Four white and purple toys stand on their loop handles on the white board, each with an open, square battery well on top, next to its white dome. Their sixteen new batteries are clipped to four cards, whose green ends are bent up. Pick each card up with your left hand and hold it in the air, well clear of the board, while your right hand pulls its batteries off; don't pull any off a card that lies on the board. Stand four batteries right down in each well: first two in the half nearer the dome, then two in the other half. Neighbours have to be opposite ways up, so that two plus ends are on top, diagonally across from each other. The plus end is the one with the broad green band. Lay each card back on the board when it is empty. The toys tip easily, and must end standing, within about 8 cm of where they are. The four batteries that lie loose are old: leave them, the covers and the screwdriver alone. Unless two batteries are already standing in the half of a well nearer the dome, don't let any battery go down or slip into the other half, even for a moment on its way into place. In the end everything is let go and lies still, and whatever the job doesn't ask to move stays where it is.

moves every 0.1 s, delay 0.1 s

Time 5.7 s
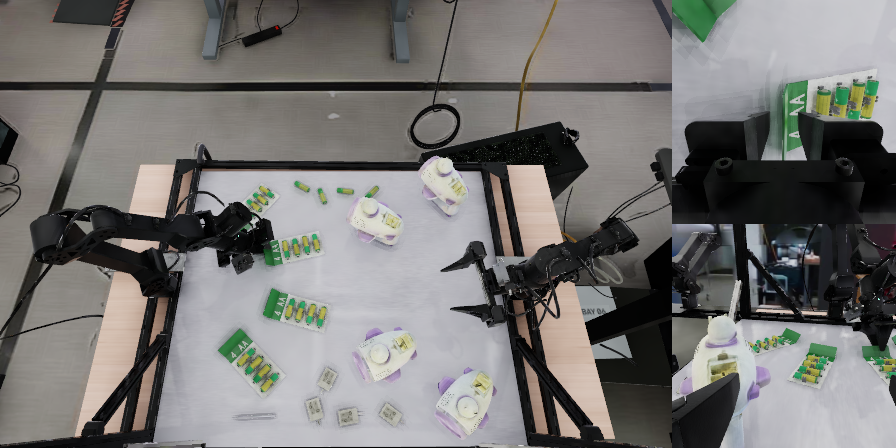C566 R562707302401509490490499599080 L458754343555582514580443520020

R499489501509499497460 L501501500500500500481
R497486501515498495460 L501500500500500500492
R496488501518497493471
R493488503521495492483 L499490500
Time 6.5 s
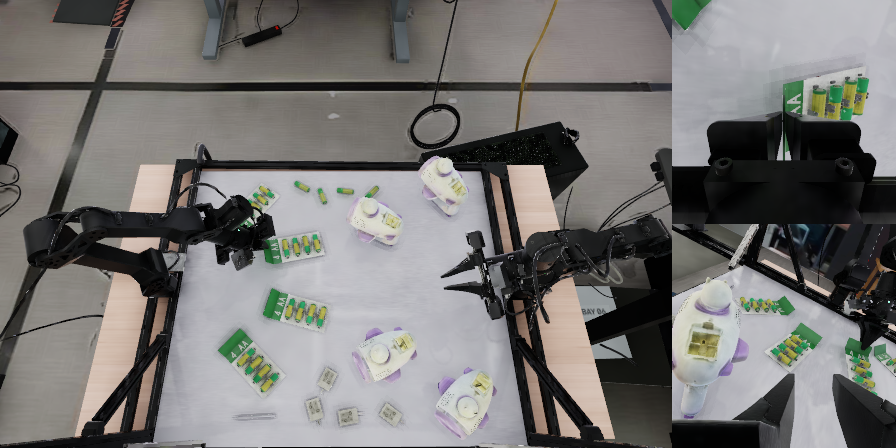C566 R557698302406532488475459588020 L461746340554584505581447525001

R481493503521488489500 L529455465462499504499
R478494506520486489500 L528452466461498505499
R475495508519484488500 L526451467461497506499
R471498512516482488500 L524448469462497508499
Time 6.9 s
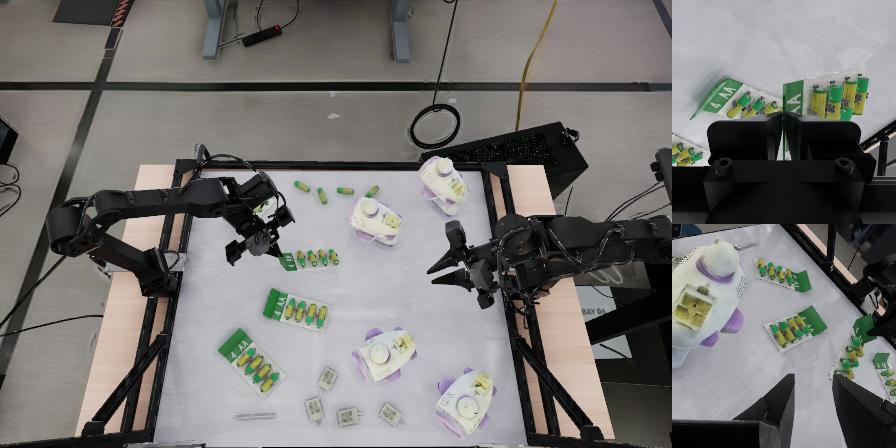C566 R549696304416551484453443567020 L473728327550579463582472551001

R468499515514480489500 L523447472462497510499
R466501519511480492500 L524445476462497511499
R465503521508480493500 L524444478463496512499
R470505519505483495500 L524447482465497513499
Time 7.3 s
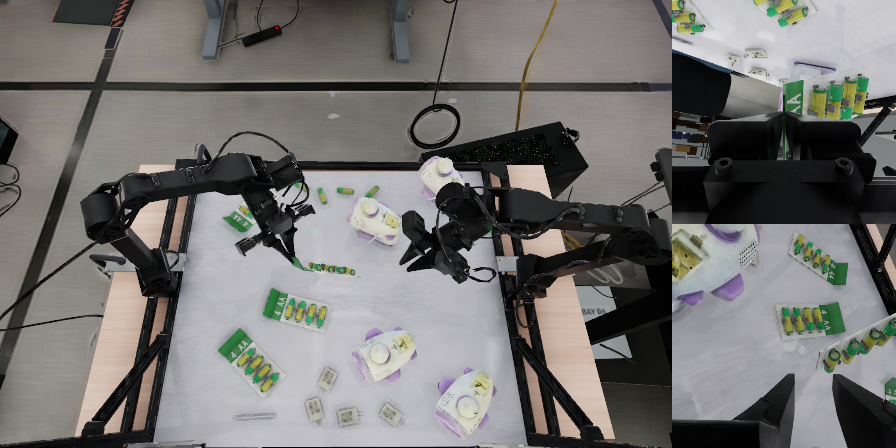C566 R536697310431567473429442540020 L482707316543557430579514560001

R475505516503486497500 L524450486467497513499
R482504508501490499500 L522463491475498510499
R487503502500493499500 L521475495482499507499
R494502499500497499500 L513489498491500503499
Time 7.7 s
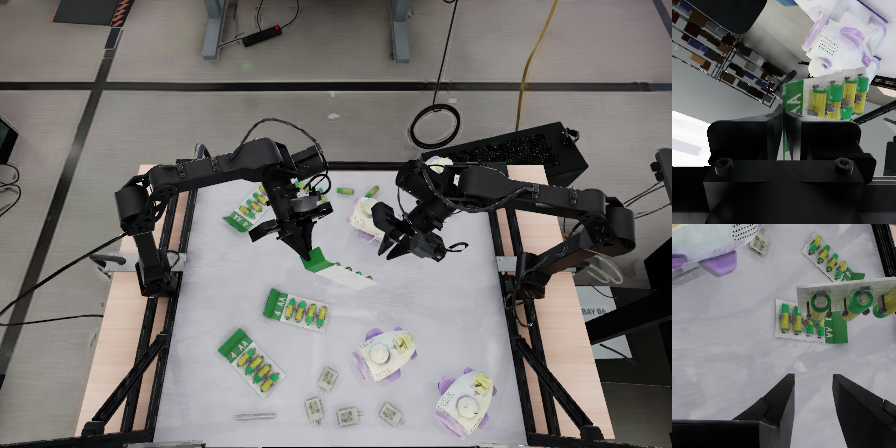C566 R527699316439570463421444525020 L492691310539532414570550551001

R498501500 L504496500497500500499
hold
hold
hold
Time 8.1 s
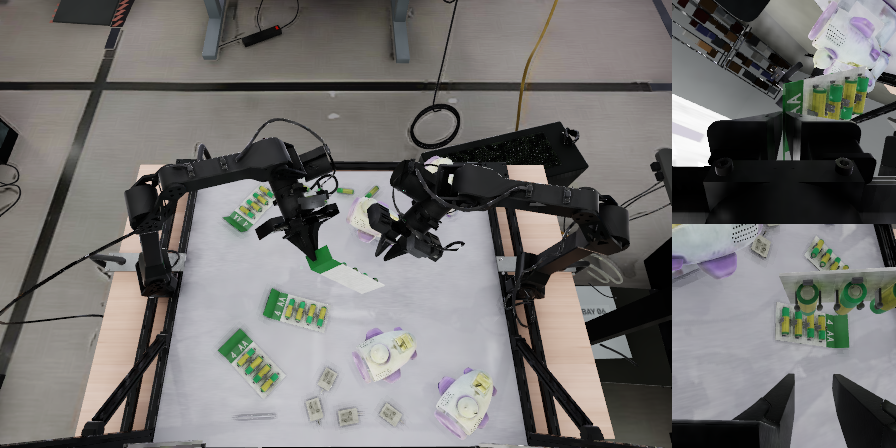C566 R526699315440571462420445524020 L494689310539528412569554548001

hold
R497503494500499501500
R494505490500499502500
R492508485499499503500
R492507483499499504500
R493505483500499504500
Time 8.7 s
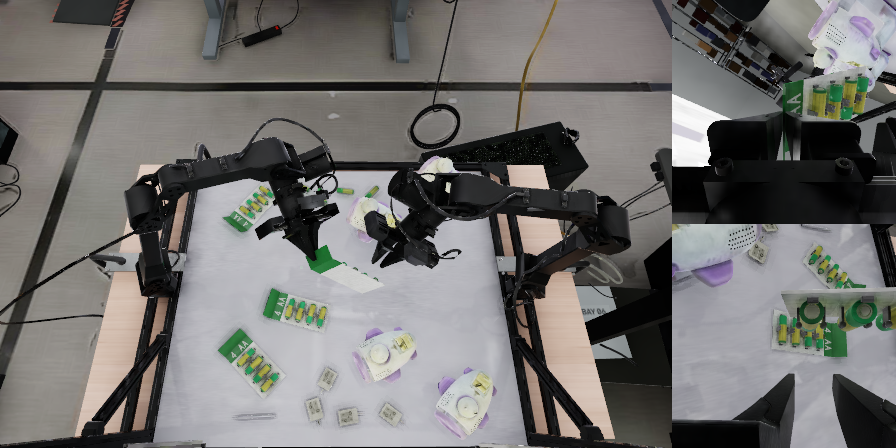C566 R524701311439569461421442523020 L494689310539528412569554548001

R494502483500499503500
R496500486
R498500488
R499499492
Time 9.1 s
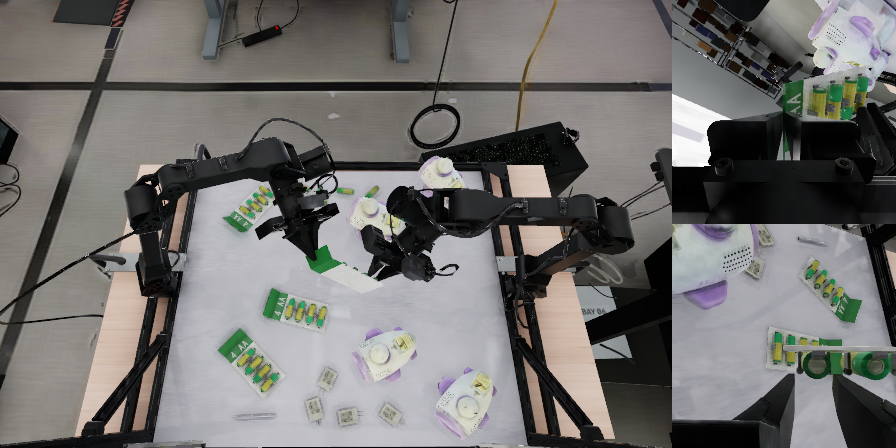C566 R522702305437567460423440521020 L494689310539528412569554548001

R499499494
R500500497500501500481
R500500499500500500481
R500500500500500500488
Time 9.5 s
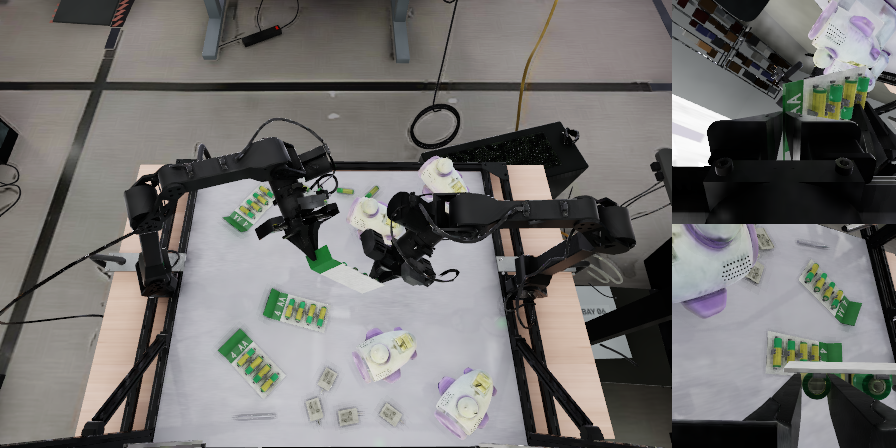C566 R522702303436567461423440522013 L494689310539528412569554548001

R500500500500500500489
R500500500500500500489
R500501502
R500501505
R501502515499502499490
R502503525499504497490
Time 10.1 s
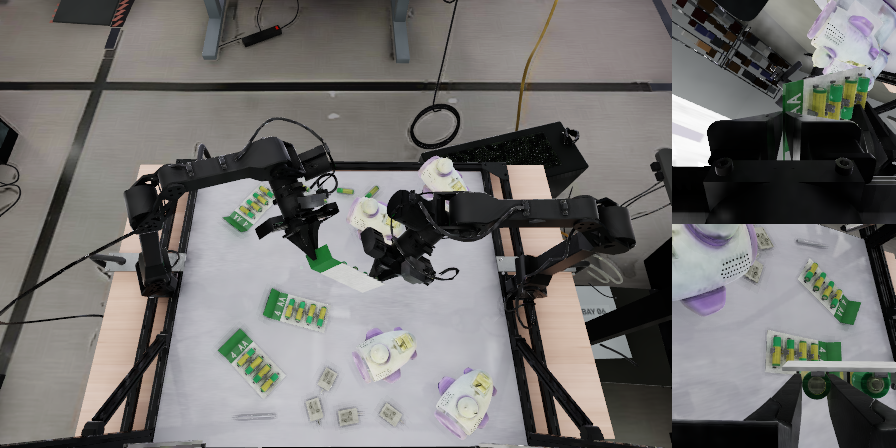C566 R522702303436566460423440522013 L494689310539528412569554548001

R503502539496513489490
R503500546493521483490
R508500549491527478490
R511500548490529477490
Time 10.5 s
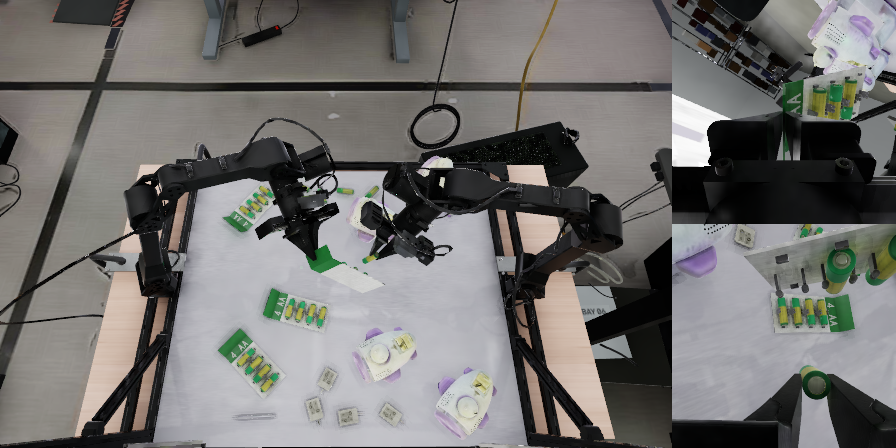C566 R523703320441575469421456542013 L494689310539528412569554548001

R516500545490530478490
R518501542491531478490
R520503537492528480490
R521505532493526481490
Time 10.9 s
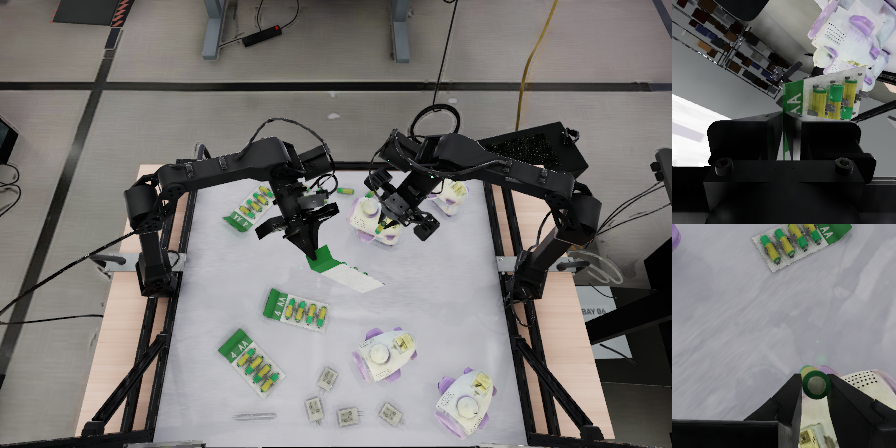C566 R529703338456588480437486577013 L494689310539528412569554548001

R516508522495519487490
R511511514497512492490
R505508506499506496490
R502503502
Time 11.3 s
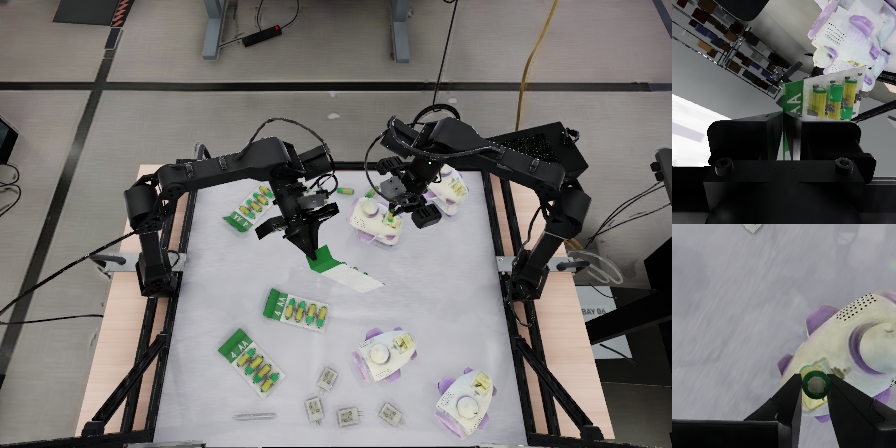C566 R534706346466593483455500589013 L494689310539528412569554548001

hold
hold
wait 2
R498505503501500502490
R496511505503500503490
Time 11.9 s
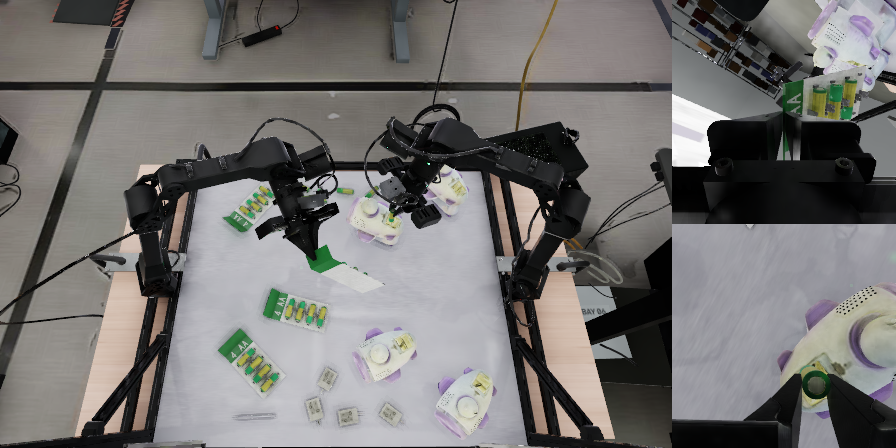C566 R535707346467593484456500590013 L494689310539528412569554548001

R497514505503500502490
R498512503
R499507501
R499502501
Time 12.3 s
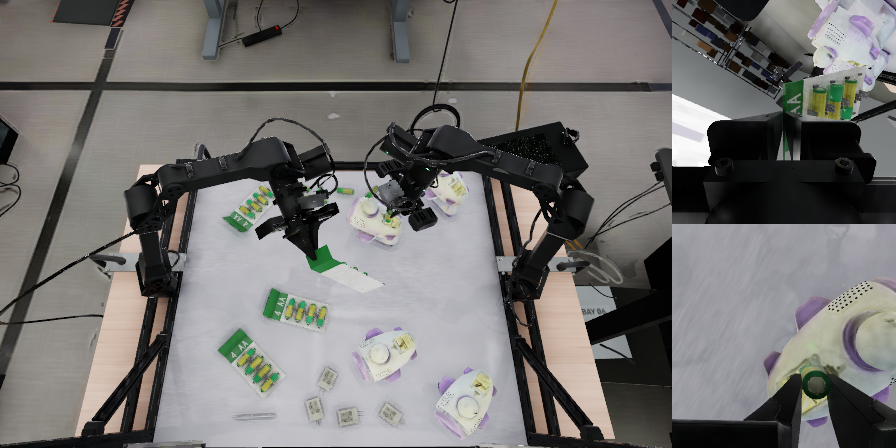C566 R534712348465593487457497590013 L494689310539528412569554548001

hold
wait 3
R500502500501501501490
R500504499
R500504499
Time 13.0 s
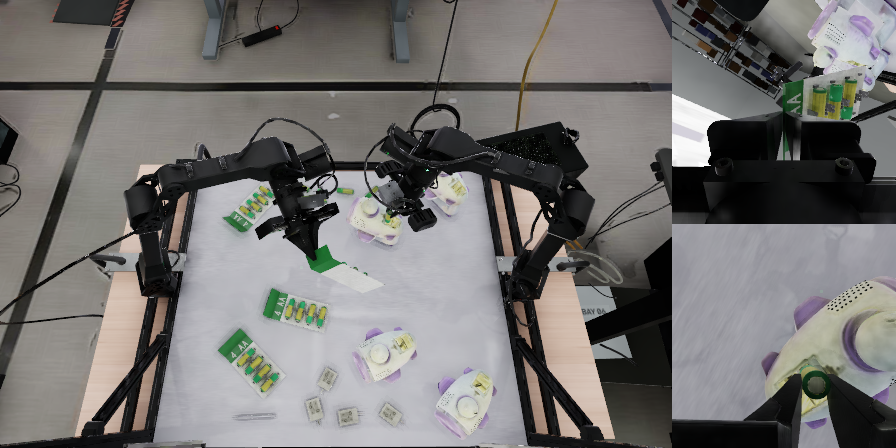C566 R534713348465593488457495590013 L494689310539528412569554548001

R500504499
R500504500
R500504500
R500504500
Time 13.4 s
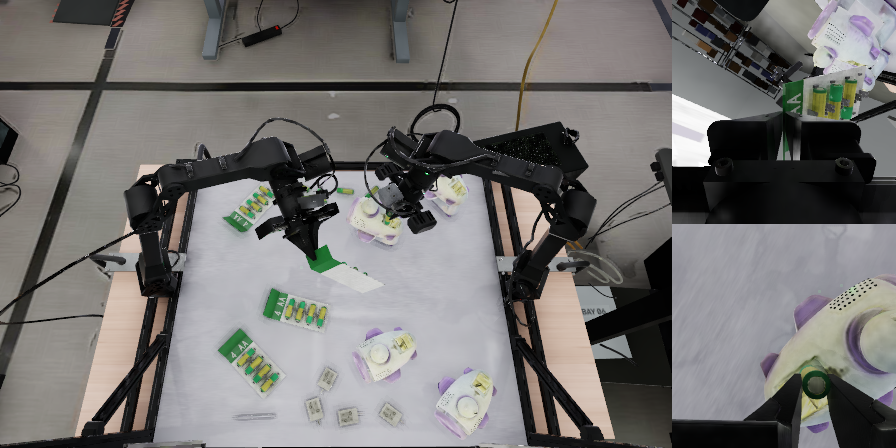C566 R534714348464593488457495590013 L494689310539528412569554548001

R501506500
R501504501
R501504500
R500504500
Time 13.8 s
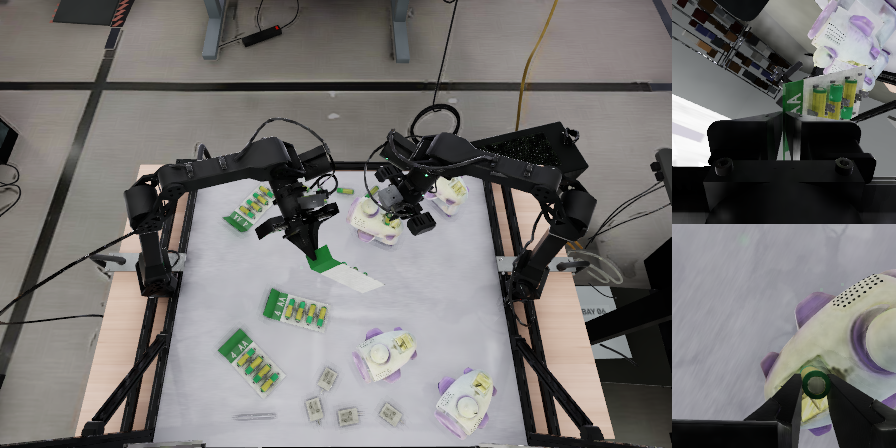C566 R534716348465593488457495590013 L494689310539528412569554548001

R500504500
R500503500
hold
hold
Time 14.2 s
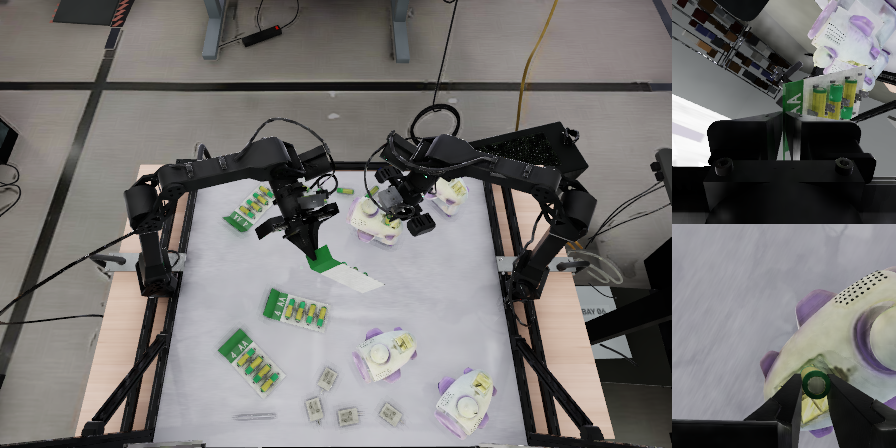C566 R534717348464593488457495590013 L494689310539528412569554548001

hold
R500507500
R501513501
R501513500
R500509500
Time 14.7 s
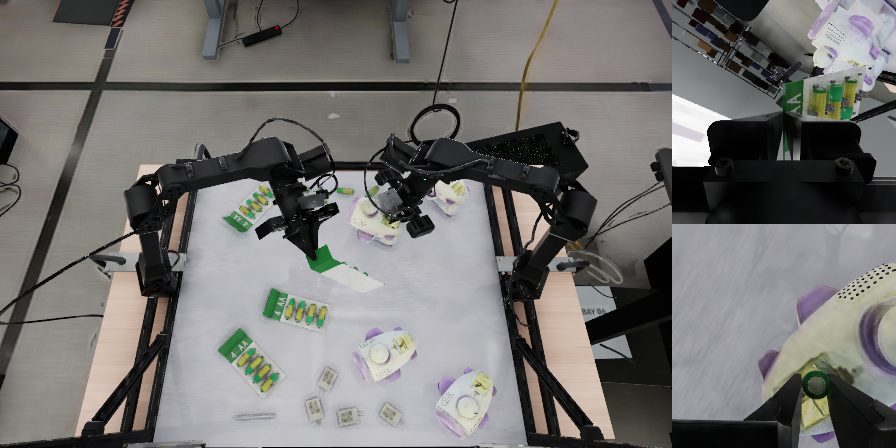C566 R534720348464593488457495590013 L494689310539528412569554548001

R500504500500500500514
R500501500500500500507
R500500500500500500505
hold
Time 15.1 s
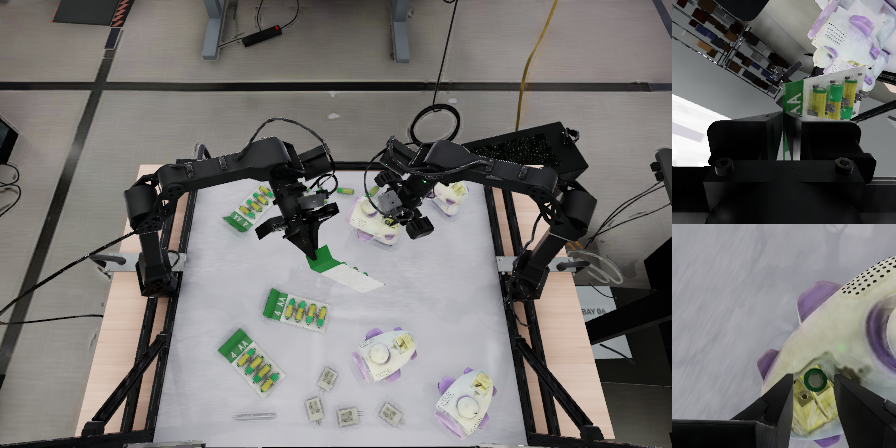C566 R534722348464593488457495590021 L494689310539528412569554548001

hold
hold
R499489499500499500500
R499479497501498501500
R489474487503487508500
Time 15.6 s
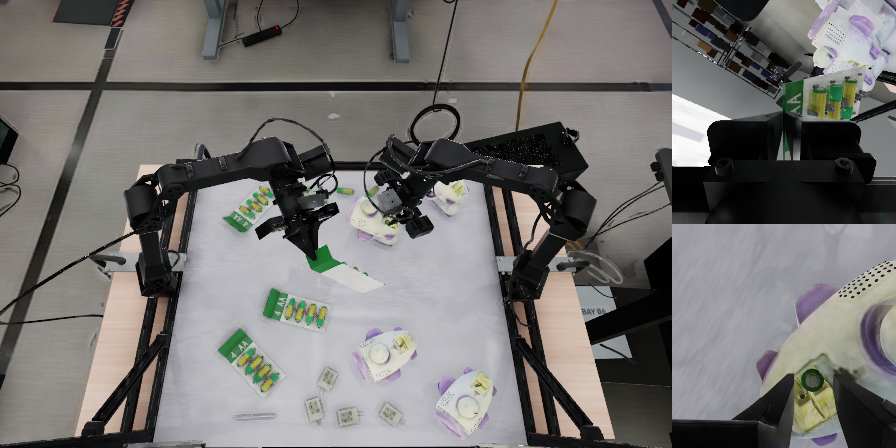C566 R534721348464593488457495590020 L494689310539528412569554548001

R481475477505476515500
R476476468507470519500
R476476465507469521500
R479478461508468521500
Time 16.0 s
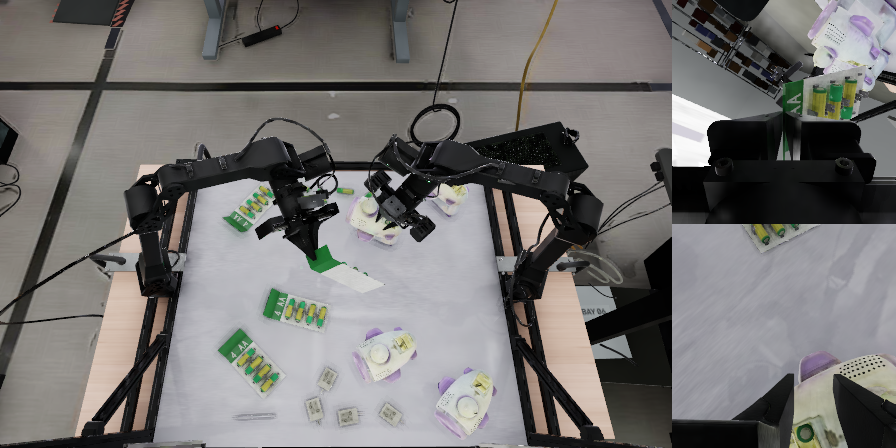C566 R528711340453587482436481575020 L494689310539528412569554548001

R482478460509468521500
R485479458509471521500
R487481458508474520500
R492486465506483514500
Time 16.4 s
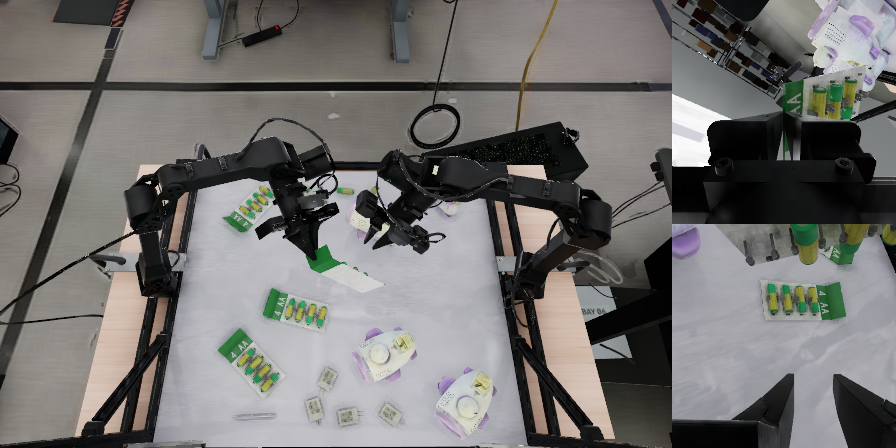C566 R520702323440573468421452539020 L494689310539528412569554548001

R496490473504489508500
R499496486501496503500
R500499496
hold
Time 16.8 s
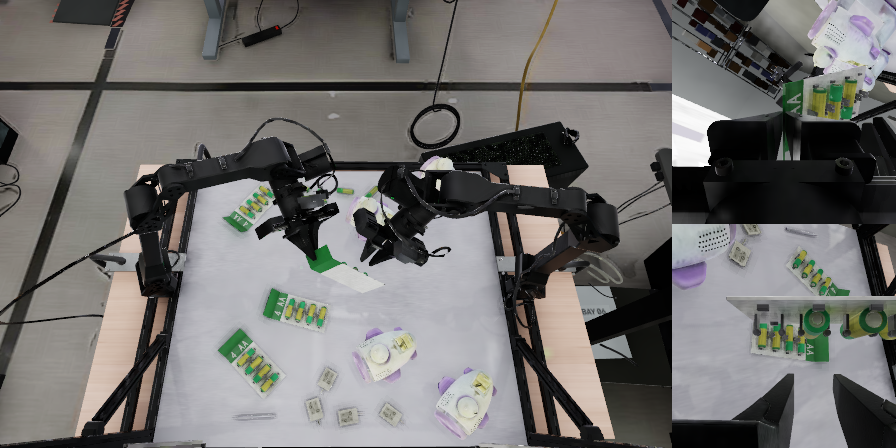C566 R518698312437567461423440522020 L494689310539528412569554548001

hold
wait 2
R498501494
R495502489
R496501486
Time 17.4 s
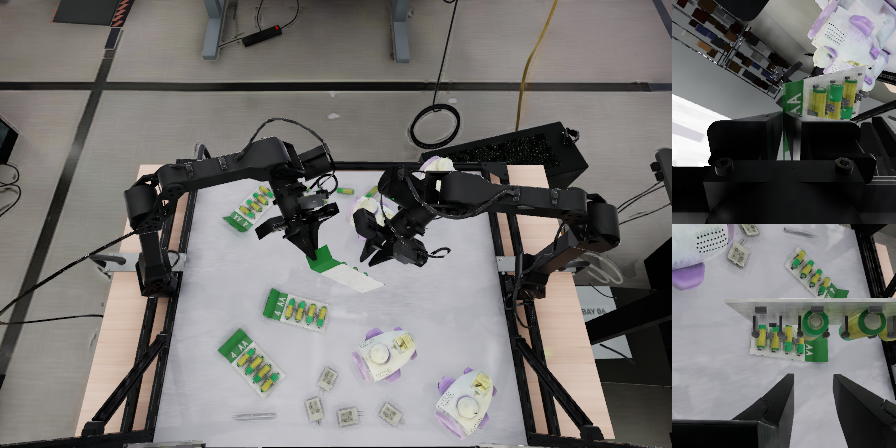C566 R518698312437567461423440522020 L494689310539528412569554548001

R497500486
R498499488
R499499490
R499499493
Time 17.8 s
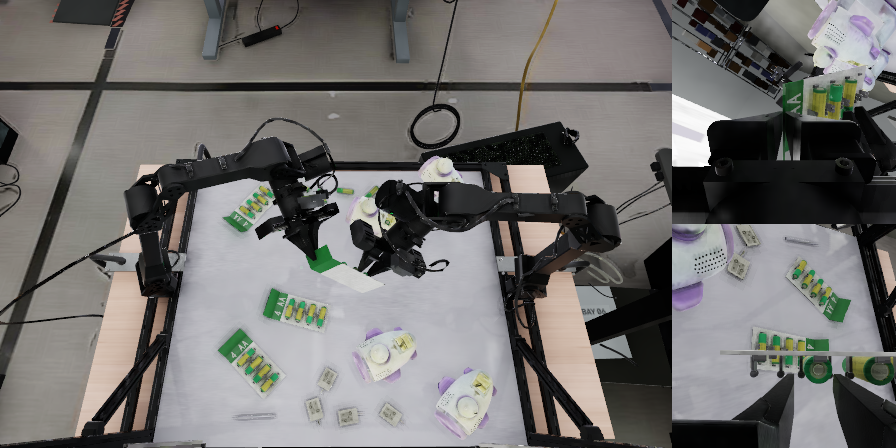C566 R516698306437567461423440522020 L494689310539528412569554548001

R499499495
R500500497500500500481
R499500499500500500481
R499501501500500500488
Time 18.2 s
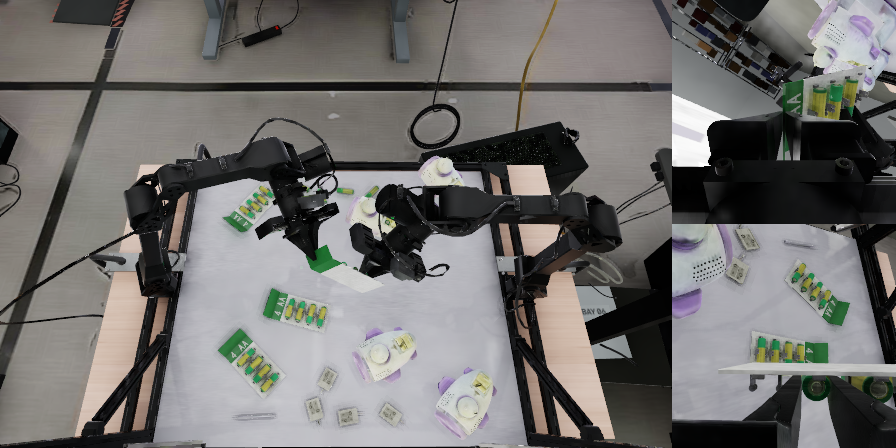C566 R516698304437567461423440522013 L494689310539528412569554548001

R500500500500500500489
R501501500500500499489
R501500502
R500501505
R501496515500501499490
R501491523500502498490
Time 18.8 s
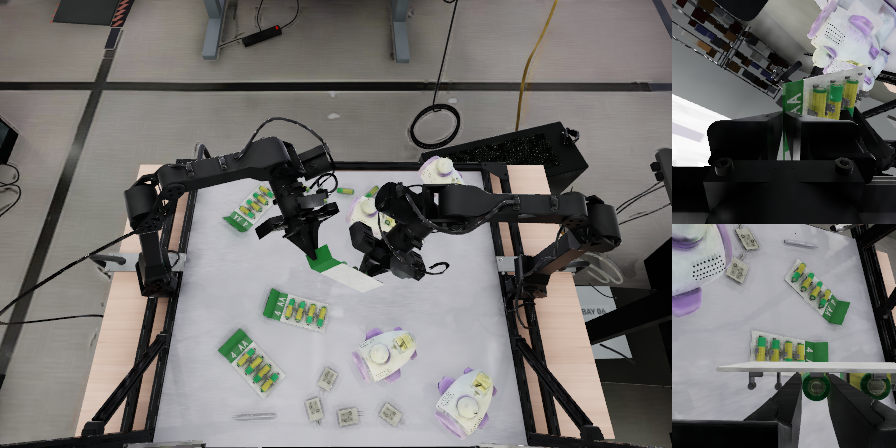C566 R516698305437567460423441522013 L494689310539528412569554548001

R505488542497513490490
R509486555494523484490
R516494561491530479490
R520503559490532477490
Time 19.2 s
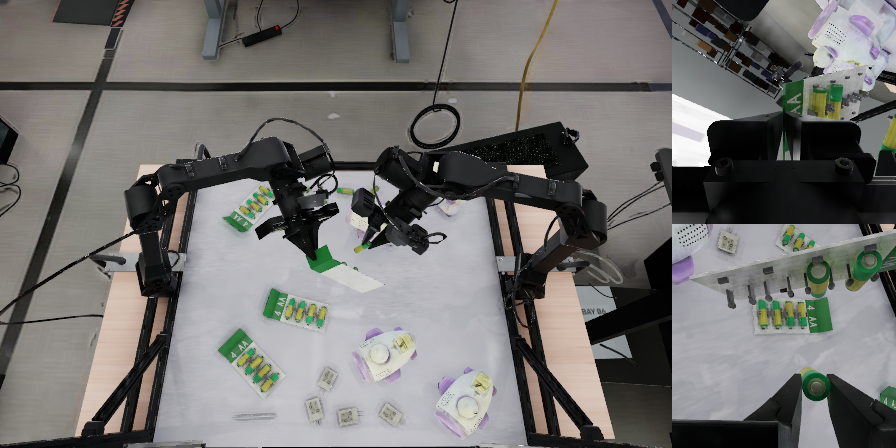C566 R519693323441575470421455542013 L494689310539528412570554548001

R525513555490533477490
R529519552491533477490
R530530543492530480490
R529538535493527483490
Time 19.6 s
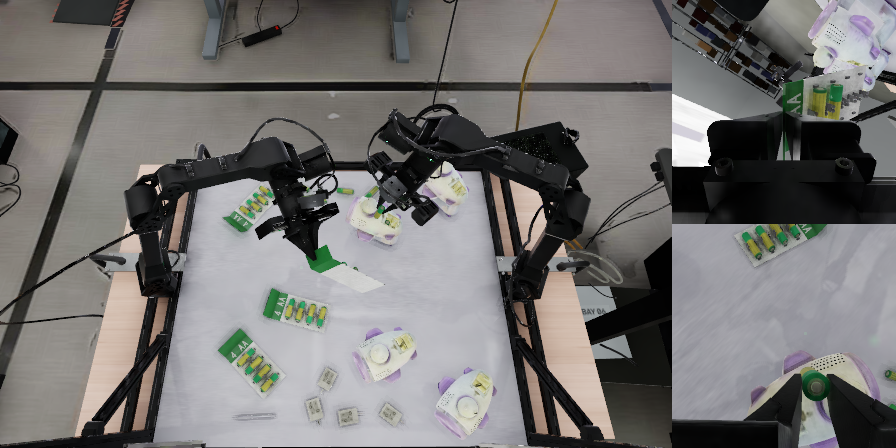C566 R528699345456588483440485579013 L494689310539528412570554548001

R520536519495516489490
R511529507498507495490
R504516500
R501505500
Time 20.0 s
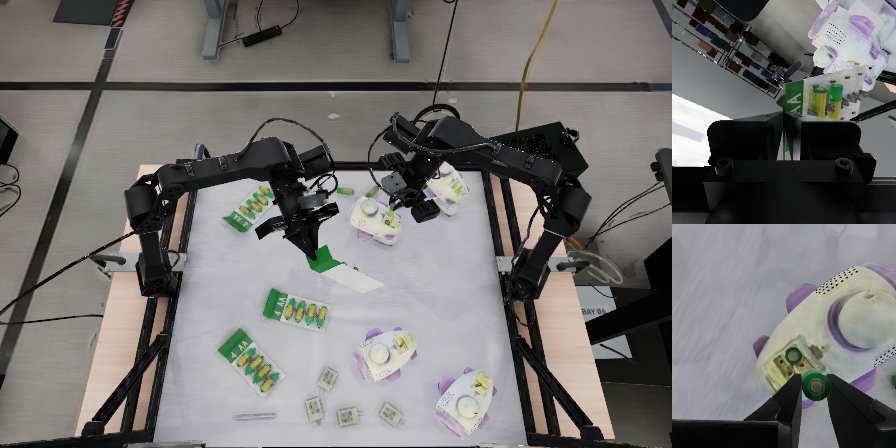C566 R536712352465593486456497590013 L494689310539528412570554548001

hold
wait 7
R499501500
R499504500500500499490
R499504500
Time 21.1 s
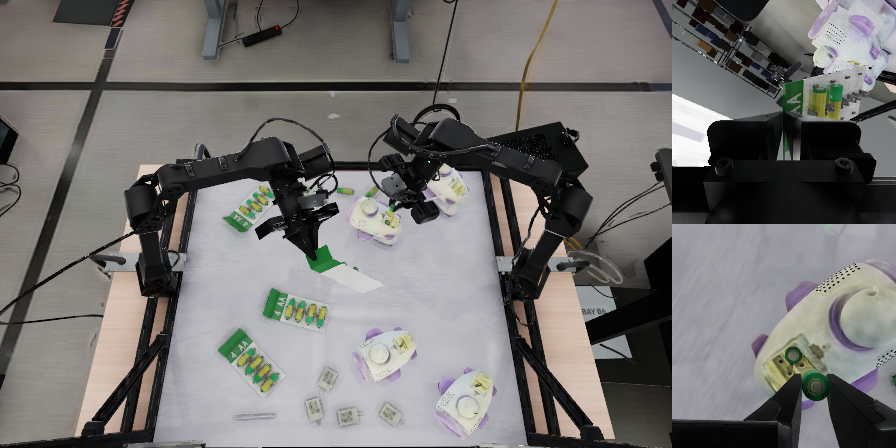C566 R535712352465593487456497590013 L494689310539528412570554548001

R499505500
R500505500
R500506500
R500505500
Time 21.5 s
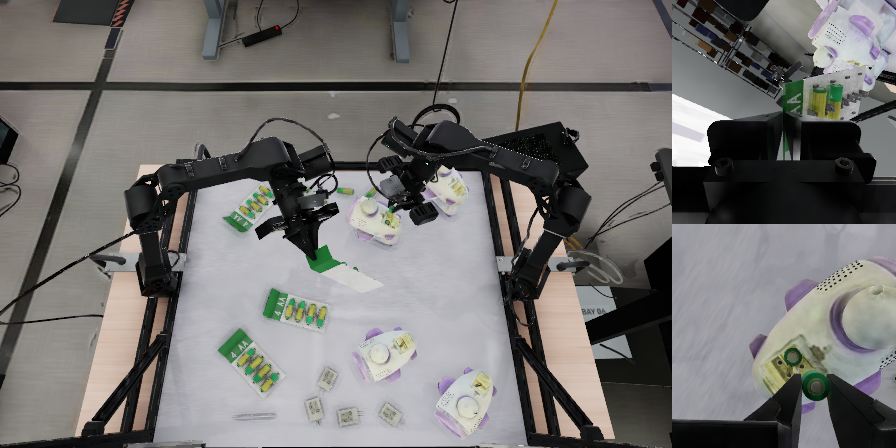C566 R535714352466593487456497590013 L494689310539528412570554548001

R500505499
R500505499
R501505499
R501505500
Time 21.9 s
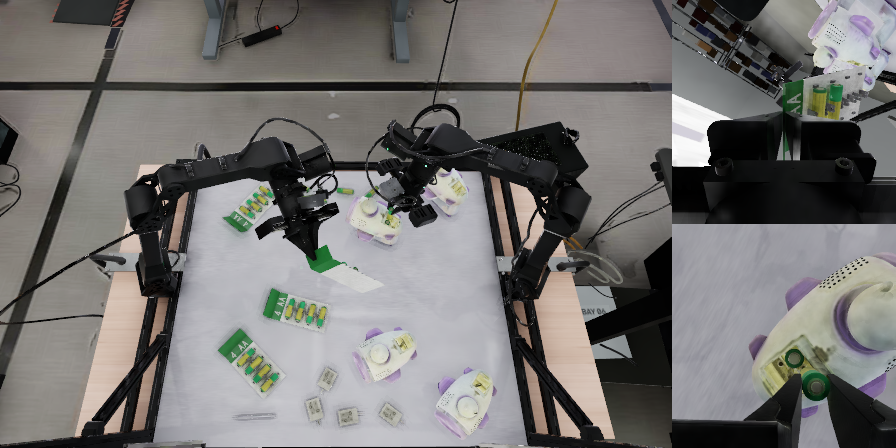C566 R535716352466593486456497590013 L494689310539528412570554548001

R500505500
R500503500
hold
hold
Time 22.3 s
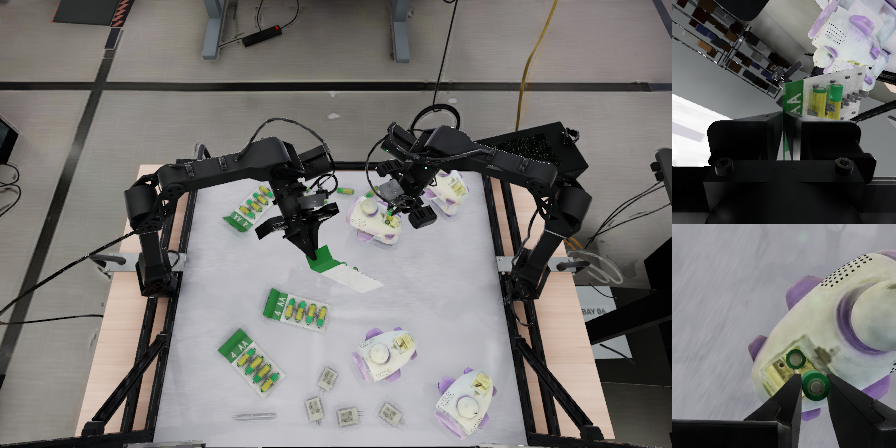C566 R535717352466593486456497590013 L494689310539528412570554548001

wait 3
R500506500
R500513501
R500512499
R500509500
R500504500500501499514
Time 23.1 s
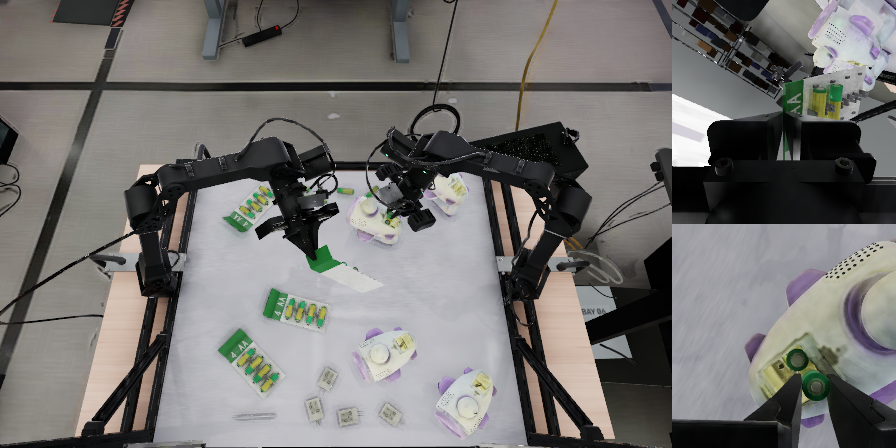C566 R535721352466593486456497590013 L494689310539528412570554548001

R500501500500501500507
R500500500500500500505
hold
hold
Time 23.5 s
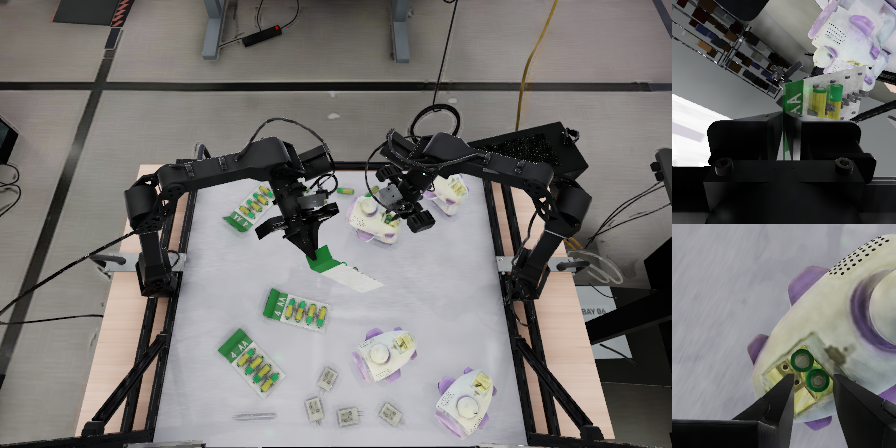C566 R535722351467593487457497590020 L494689310539528412570554548001

hold
R499489499
R499479498501498501500
R494473487503487507500
R490473475505477512500
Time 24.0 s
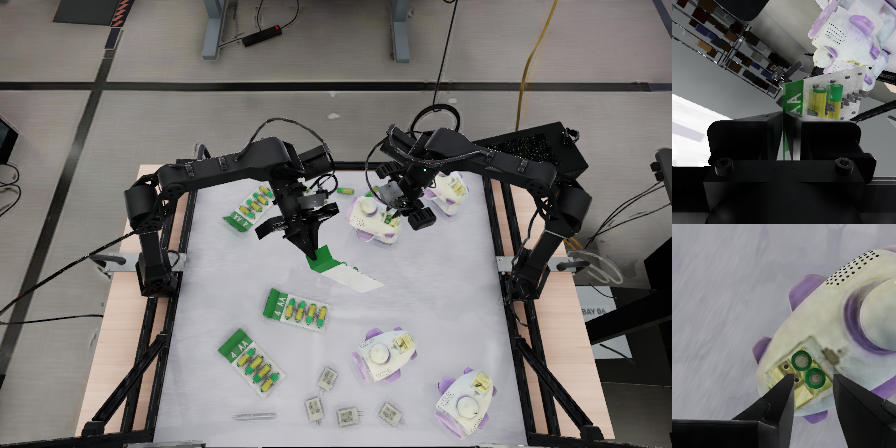C566 R535717351466593487454496589020 L494689310539528412570554548001

R486472467507470516500
R485474465508468517500
R484475463509467518500
R484476463509468518500
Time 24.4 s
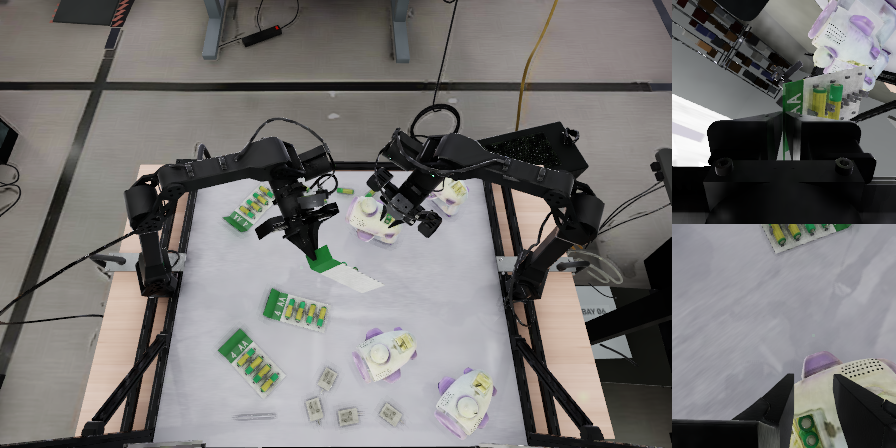C566 R530707339454587479429478567020 L494689310539528412570554548001

R481476462510469519500
R478475461510469520500
R472475464509473518500
R467478467507477515500
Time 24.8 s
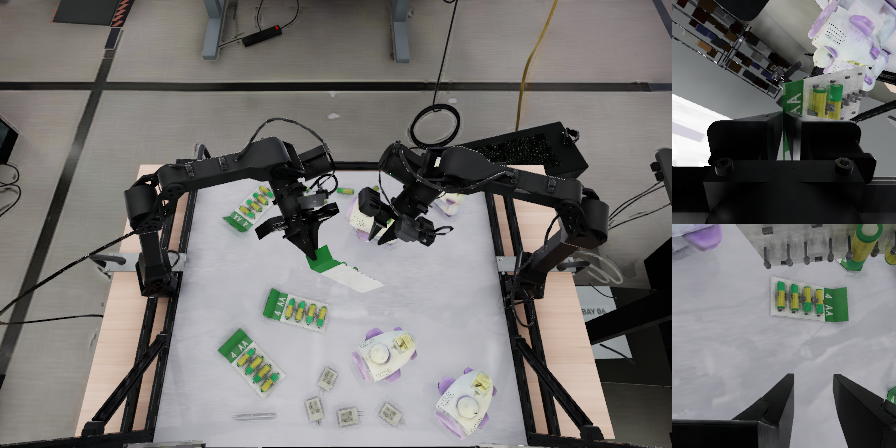C566 R521696322444575466417448522020 L494689310539528412570554548001

R470487479504487509500
R475494489502494504500
R487499497
R496500499
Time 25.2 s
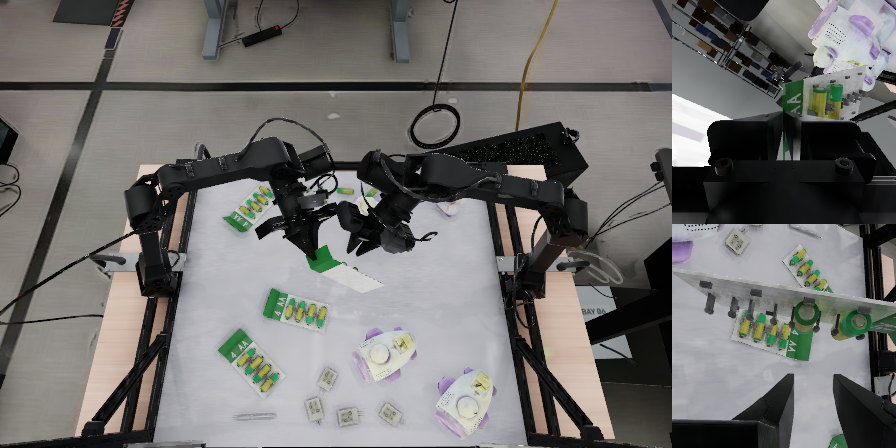C566 R511692314442570459422438505020 L494689310539528412570554548001

hold
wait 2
R495498497
R490495495
R489494490
